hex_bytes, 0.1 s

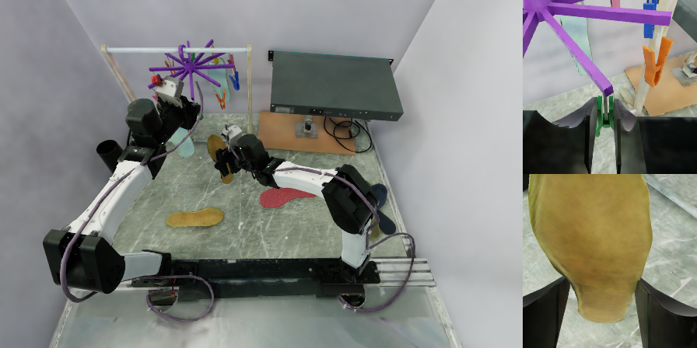R -123 706 487, -75 38 55, 63 15 76, 60. L -191 507 551, 40 2 92, 92 0 -40, 14. Camera 856, 2 85 52, 100 -2 0

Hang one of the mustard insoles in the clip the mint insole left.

7F282884D81782E7E9C46800800800800800800FFF
